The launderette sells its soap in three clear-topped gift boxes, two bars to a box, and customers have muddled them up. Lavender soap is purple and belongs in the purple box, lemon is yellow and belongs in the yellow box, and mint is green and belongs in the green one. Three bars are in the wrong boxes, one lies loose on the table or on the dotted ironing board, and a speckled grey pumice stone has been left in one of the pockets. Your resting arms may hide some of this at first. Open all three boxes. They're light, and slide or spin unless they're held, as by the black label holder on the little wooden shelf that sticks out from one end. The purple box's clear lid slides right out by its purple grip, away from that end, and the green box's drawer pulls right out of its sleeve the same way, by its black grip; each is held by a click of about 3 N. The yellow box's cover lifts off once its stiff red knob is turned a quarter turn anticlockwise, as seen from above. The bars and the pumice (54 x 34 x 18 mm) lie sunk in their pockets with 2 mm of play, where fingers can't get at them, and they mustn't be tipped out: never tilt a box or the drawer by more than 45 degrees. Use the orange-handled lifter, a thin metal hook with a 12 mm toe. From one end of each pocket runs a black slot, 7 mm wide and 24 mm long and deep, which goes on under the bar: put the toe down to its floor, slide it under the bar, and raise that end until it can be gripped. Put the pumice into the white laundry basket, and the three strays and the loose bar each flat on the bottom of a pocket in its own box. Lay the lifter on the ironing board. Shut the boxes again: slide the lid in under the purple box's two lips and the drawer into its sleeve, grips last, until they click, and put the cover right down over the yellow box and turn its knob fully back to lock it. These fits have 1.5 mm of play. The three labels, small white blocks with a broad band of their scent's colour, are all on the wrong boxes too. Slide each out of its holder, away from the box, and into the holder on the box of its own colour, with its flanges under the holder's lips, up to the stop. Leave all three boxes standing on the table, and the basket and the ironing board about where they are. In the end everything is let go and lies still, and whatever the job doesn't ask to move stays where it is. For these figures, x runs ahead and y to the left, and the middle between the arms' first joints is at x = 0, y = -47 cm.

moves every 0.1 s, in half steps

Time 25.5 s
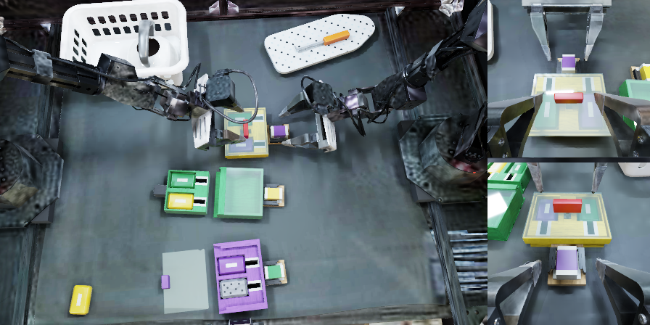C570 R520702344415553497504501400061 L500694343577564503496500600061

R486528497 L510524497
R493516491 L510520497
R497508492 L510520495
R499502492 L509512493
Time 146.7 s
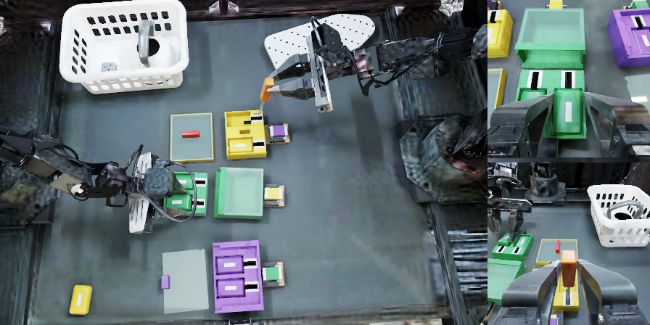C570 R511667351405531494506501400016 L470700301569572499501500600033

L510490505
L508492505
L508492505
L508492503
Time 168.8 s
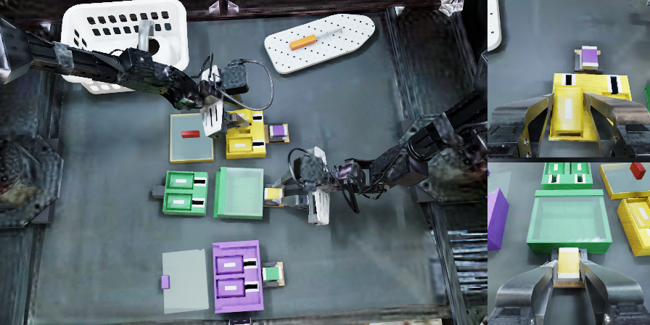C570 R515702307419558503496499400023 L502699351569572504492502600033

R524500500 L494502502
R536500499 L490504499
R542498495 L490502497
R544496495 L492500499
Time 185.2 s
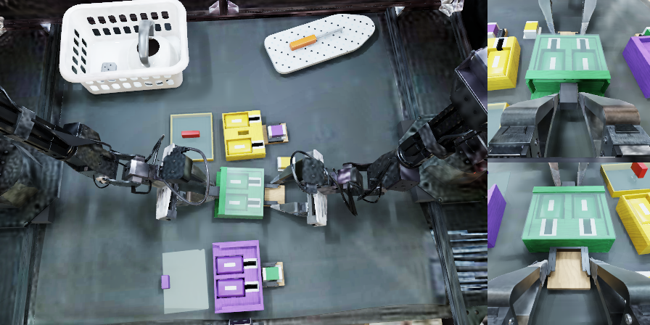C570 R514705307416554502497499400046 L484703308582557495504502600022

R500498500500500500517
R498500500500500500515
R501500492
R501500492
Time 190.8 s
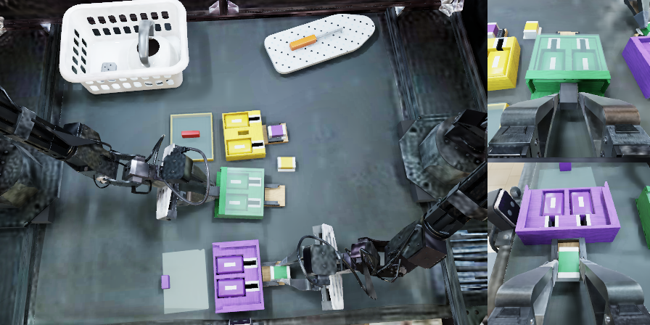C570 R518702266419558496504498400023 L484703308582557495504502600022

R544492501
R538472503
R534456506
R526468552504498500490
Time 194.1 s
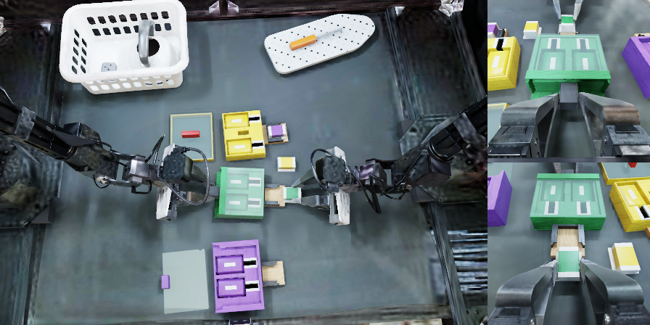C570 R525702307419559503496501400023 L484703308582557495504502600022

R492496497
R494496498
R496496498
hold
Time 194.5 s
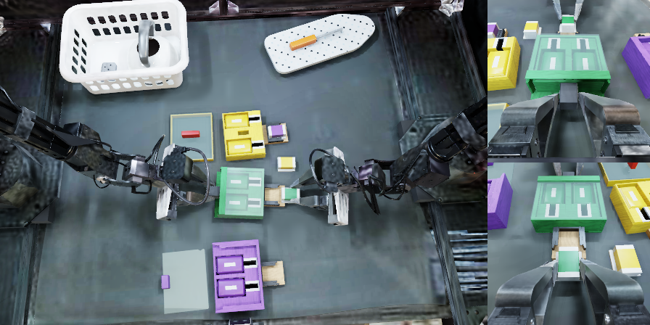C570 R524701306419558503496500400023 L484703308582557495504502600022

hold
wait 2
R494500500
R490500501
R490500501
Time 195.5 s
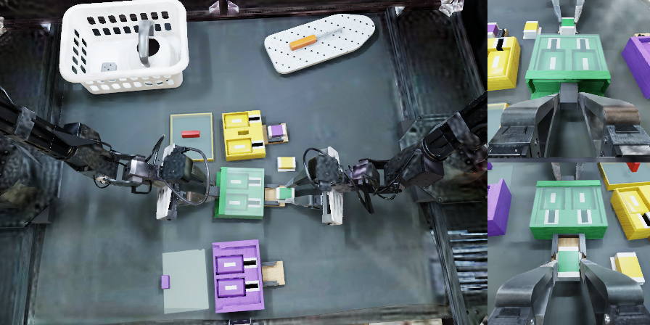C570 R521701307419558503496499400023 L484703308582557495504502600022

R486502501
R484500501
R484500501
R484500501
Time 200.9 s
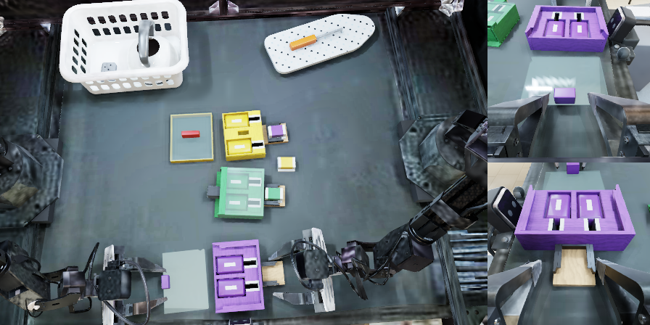C570 R513705264416554492509499400061 L461704261582557507490502599045

R493498510 L503500508
R495500508 L504500504
R498498504 L502500504
hold
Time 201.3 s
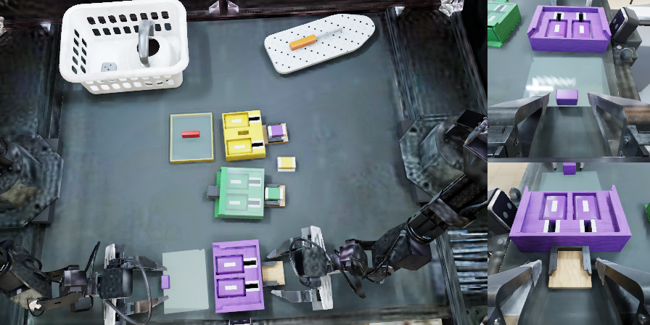C570 R512705265416554493508499400061 L462704262582557508489502599045

hold
hold
R500498500500502500460 L500498500498500498460
R500498500500502500460 L500500500498500498460
R500498498500500500460 L500500500500502500469
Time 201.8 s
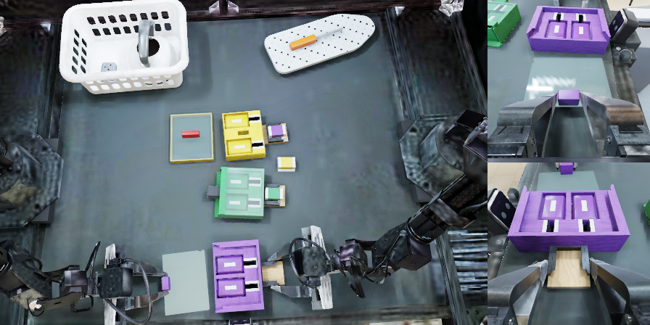C570 R512705266416554494507499400046 L462704261582557507489503599025

R500498498500500500460 L498500502502500500475
R500498498500500500460 L498502504502500500475
R500498498500500500460 L498500502500500500475
hold
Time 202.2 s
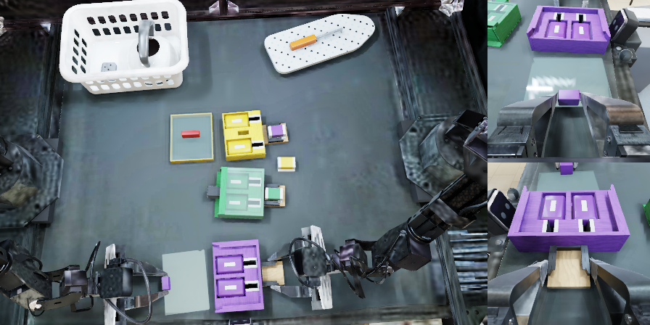C570 R512705266416554494507499400046 L462704261582557508489503599025

hold
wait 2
L498484502
L498468500
L498456498
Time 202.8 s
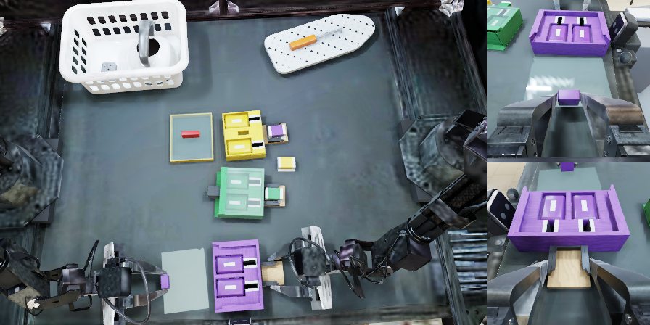C570 R512705266416554494507499400046 L462701262582557508489501599025

L498452498
L510464499496502500490
L522478500496506500490
L520490501496506500490
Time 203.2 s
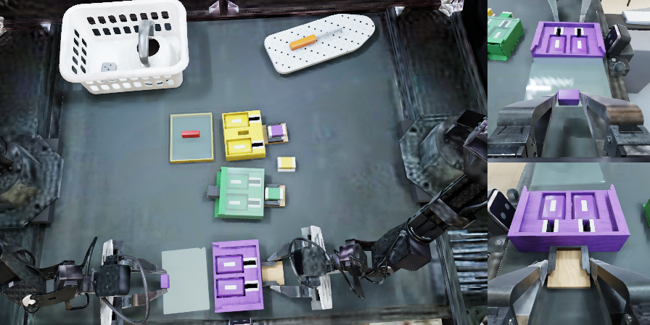C570 R512705266416554494507499400046 L463697262582557507491502600025

L512494503
L504494498
L502494496
L502492496
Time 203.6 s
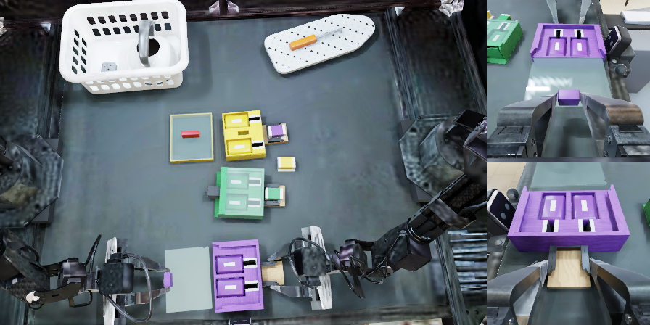C570 R512705266416554494507499400046 L464697262582557505492502600025

L502494496
L502494498
L502496500
hold
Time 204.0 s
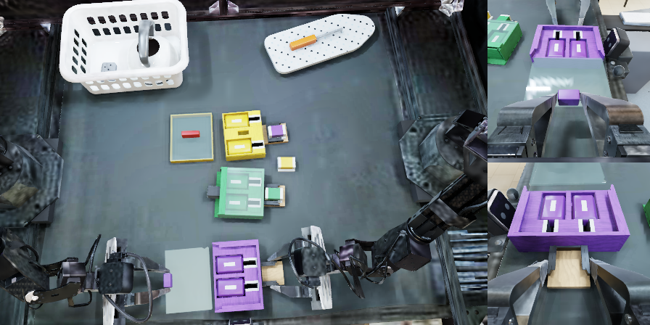C570 R512705266416554494507499400046 L464696262582557505493503600026

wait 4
L506500500
L512500503500502502490
L514502503
L516502501500504502490
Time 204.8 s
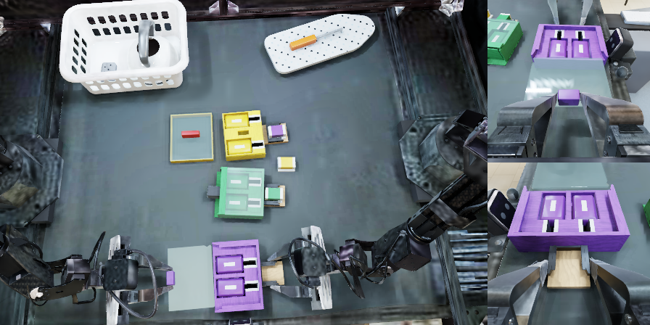C570 R512705266416554494507499400046 L466697263582558504493503600026

L516502499
L512500497
L512502495
L516504495
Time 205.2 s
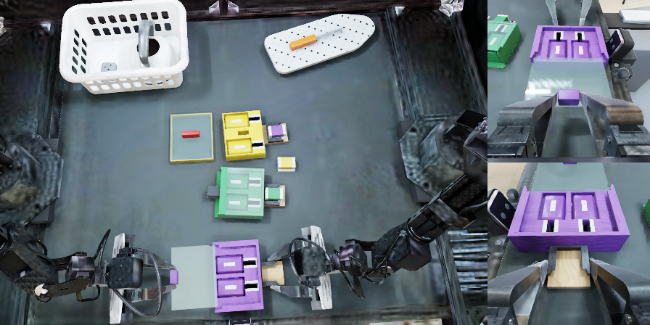C570 R512705266416554494507499400046 L467697264582558503494503600026

L520504495
L520504495
L518506499
L520506499
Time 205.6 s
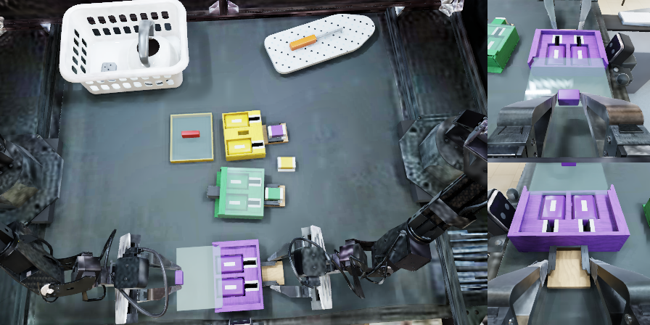C570 R512705266416554494506499400046 L470696263582558502494504600026

L520506497
L520506499
L520504499
L522504500
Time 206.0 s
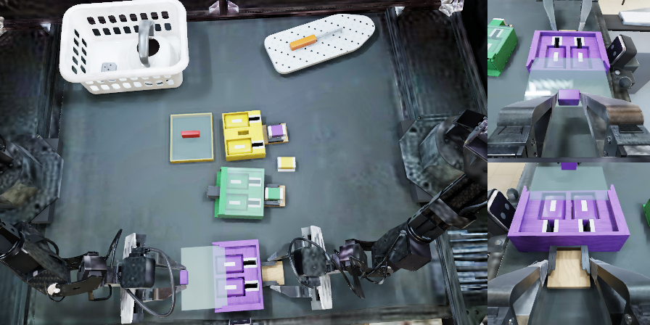C570 R512705266416554494506499400046 L472697264582558502495504600026

L522504500
L522502500
L522504500502500498490
L522502500
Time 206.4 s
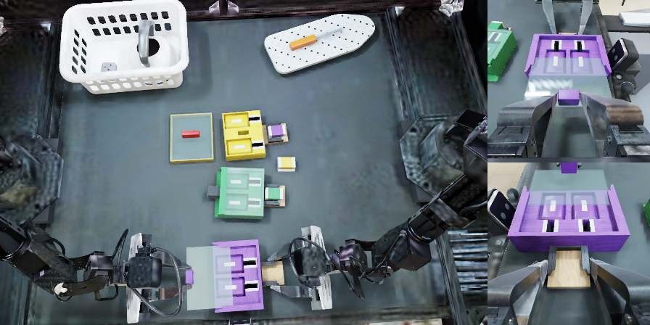C570 R512705266416554494506499400046 L475697264582558502495503600026

L522504500
L522502500
L520504499
L522502500
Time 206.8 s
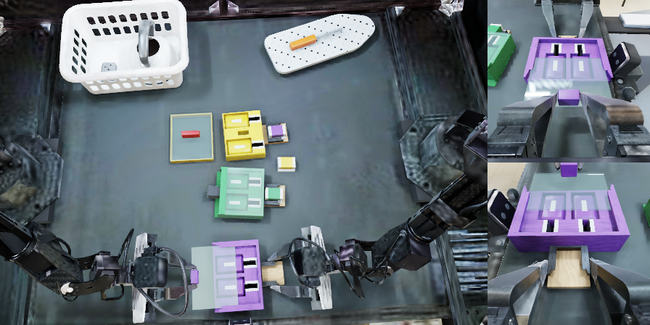C570 R512705266416554494507499400046 L477697264582557502495503600026

L524502500
L522504500
L522502500
L522502500
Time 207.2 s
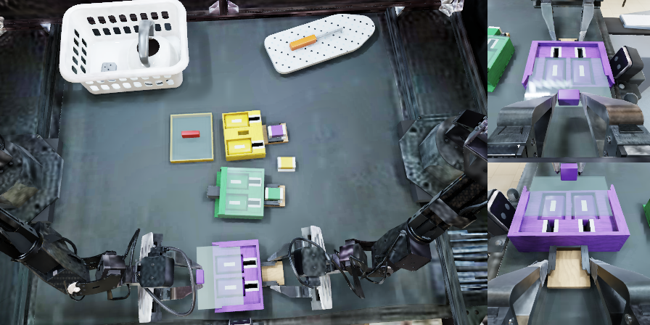C570 R512705266416554494507499400046 L480697264582557503495503600026

L522502500
L522502498
L524504500
L522502500
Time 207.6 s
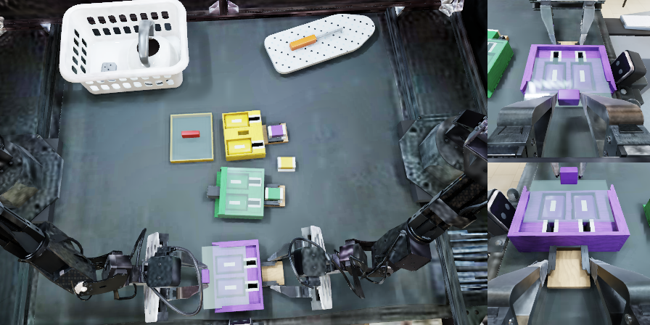C570 R512705266416554494507499400046 L483697264582557503494503600026

L522502500
L522502500
L522502500
L522502500
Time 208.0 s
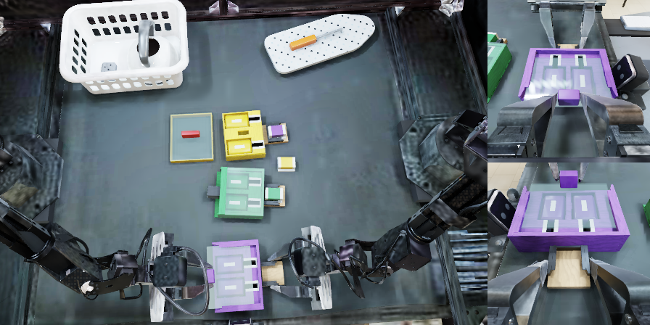C570 R512705266416554494507499400046 L485697264582557503495503600026

L524502500
L524502502
L524502502
L524502502
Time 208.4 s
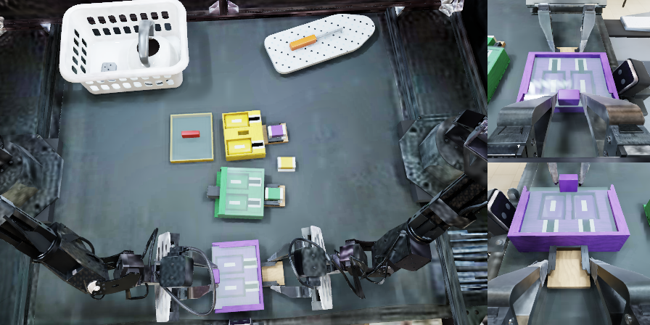C570 R512705266416554494507499400046 L487697264582557502495503600026

L522502502
L518502501
L516502501
L514502503
L514500503
L514500503
L514500503
L514500503
L514500503
L514500503
L514500503
L514500503
L514500503
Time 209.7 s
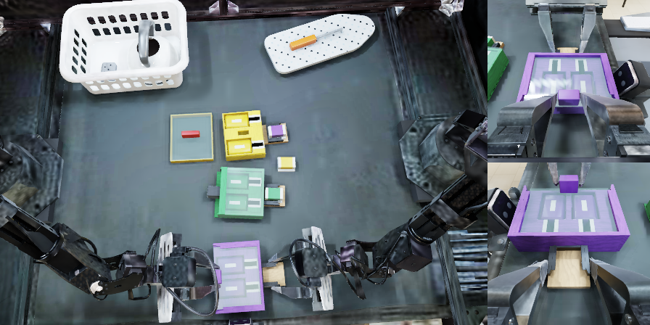C570 R513705265416554494507499400046 L488697264582557502495503600026

R498500502500500500517 L514500503
R498502502500500500517 L514500503
R498500502500500500514 L514502503
L508500501
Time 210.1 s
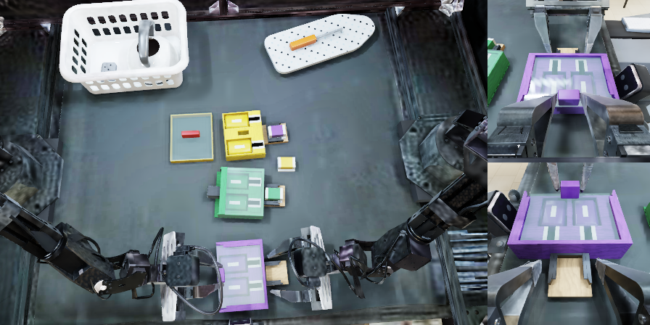C570 R512705266416553493507499400061 L490697265582557503494503600026

R504504500
R502504502
R504504500
R510464507
R517428515
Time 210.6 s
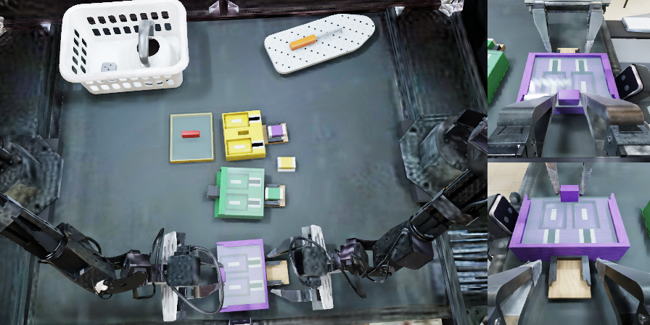C570 R512701266416554493507499400061 L490697265582557503494503600026

R520430552500492504481
R524454584502484506481
R518482614504484504489
R517496626504486502500
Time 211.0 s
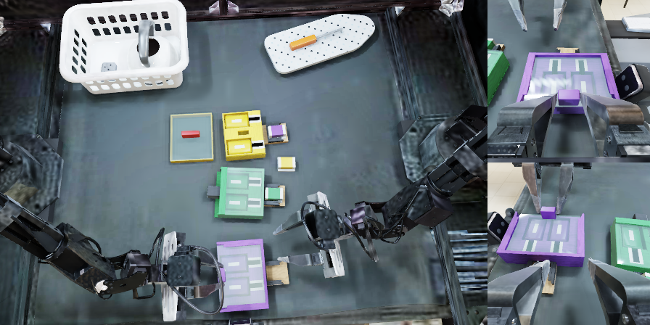C570 R515692277414550487514499401043 L490697265582557503494503600026

R519502624502490500500
R523504622502492498500
R524506620500498496500
R524506620500500494500
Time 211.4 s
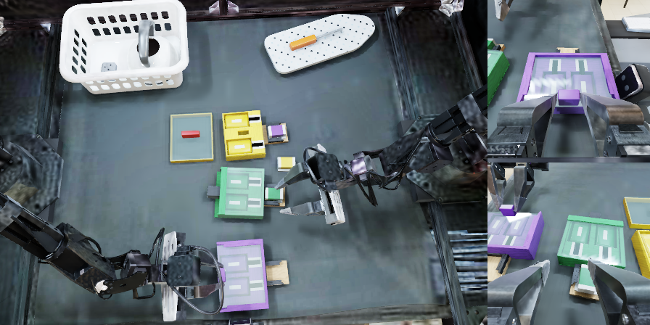C570 R516690303414549485516498401043 L490697265582557503494503600026

R524508620501504492500
R526508620501506492500
R526508618501506492500
R526510618503508490500
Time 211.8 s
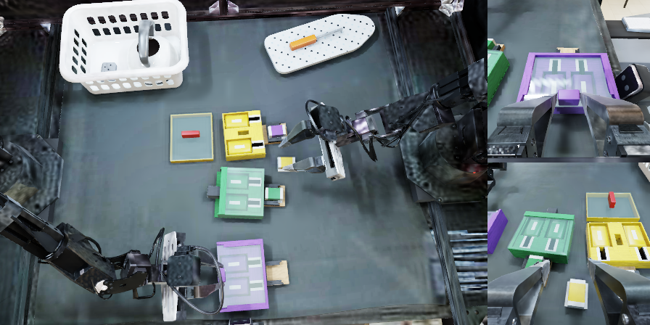C570 R518689322414550488512497401043 L490697265582557503494503600026

R524514616505504486500
R520518612507500482500
R506534581507498488500
R497552548505496492500
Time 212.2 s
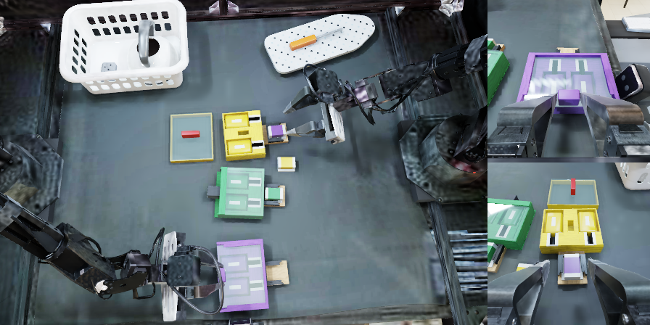C570 R521692343418556493509501400043 L490697265582557503494503600026

R495544514498496496500
R498526504
R500514502
R500510502
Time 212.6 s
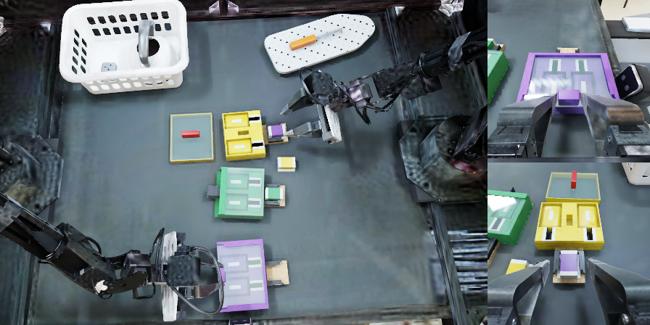C570 R521695344418557491511501401043 L490697265582557503494503600026

R500508500
R500508500
R500508502
R500506502
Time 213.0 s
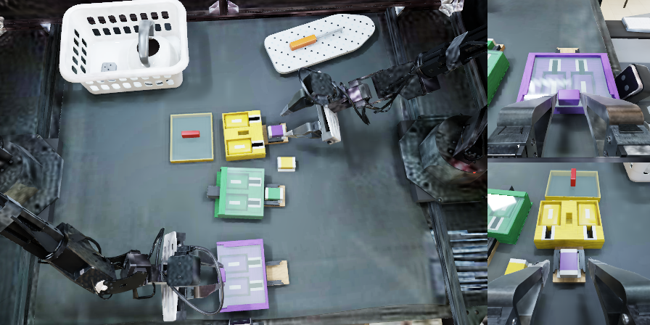C570 R521696344419557491510500401043 L490697265582557503494503600026

hold
hold
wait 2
R494512498
R490526497
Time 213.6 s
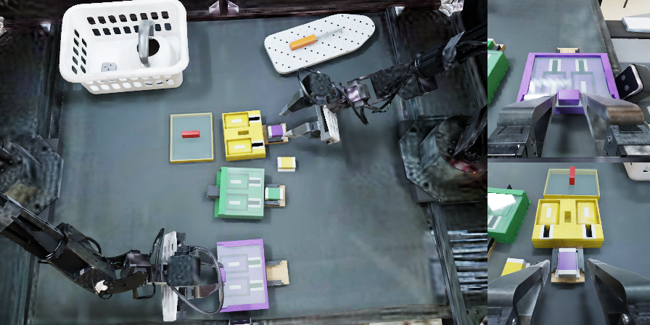C570 R520697345419558492510500400043 L490697265582557503494503600026

R486530497
R486526493
R489516491
R493506491
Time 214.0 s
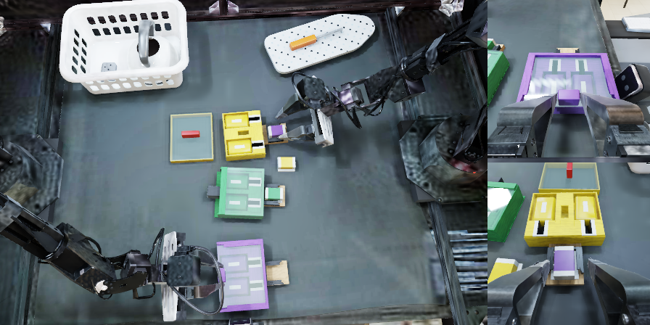C570 R518702345419558492509499400043 L490697265582557503494503600026

R497500492
R499500492
R499500490
R499498490
R500498494
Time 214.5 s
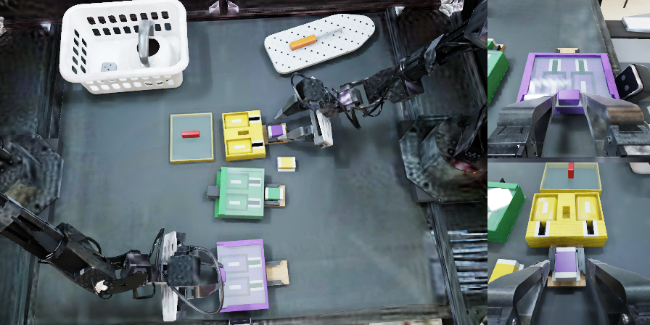C570 R518702344419558492510499400043 L490697265582557503494503600026

R500500496
hold
R500500498502498500460
R500500498502498500460
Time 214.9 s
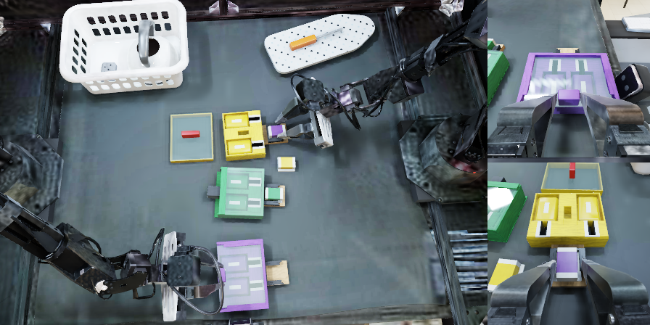C570 R518702344419558492510500401028 L490697265582557503494503600026

R500500498500500500472
R502500500500500500478
R502500500500500500478
R502500500500500500478
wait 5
R512500501
R526498504
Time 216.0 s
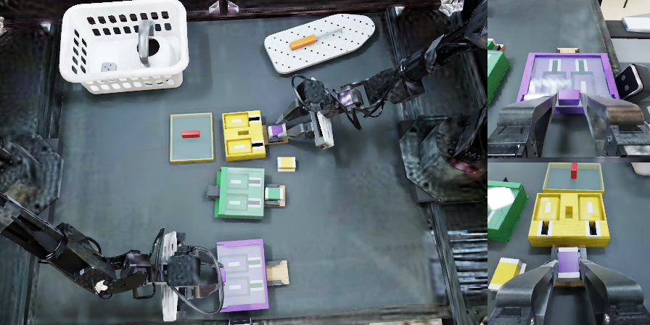C570 R519702344419557491511500401023 L490697265582557503494503600026

R534498504
R537498509
R536498507
R535494509
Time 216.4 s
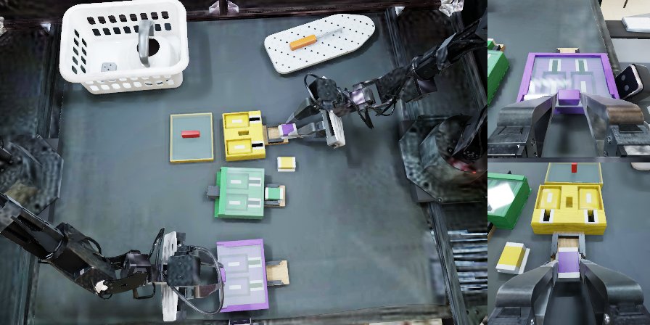C570 R525701344419557491511500401023 L490697265582557503494503600026

R532476506
R530460504
R520464469500504500490
R511476435498506504490
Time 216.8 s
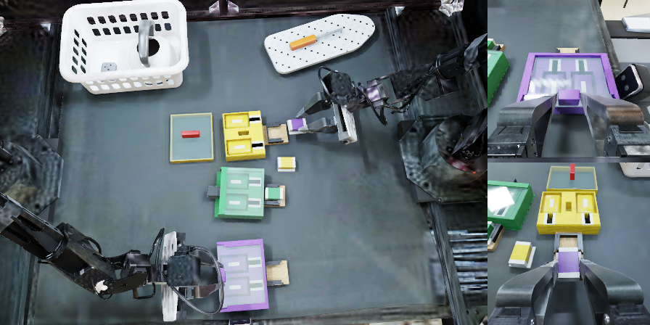C570 R529695342417556493509501400023 L490697265582557503494503600026

R501492396498498504490
R500502380498494504490
R502508380498492502490
R502508382500490500490
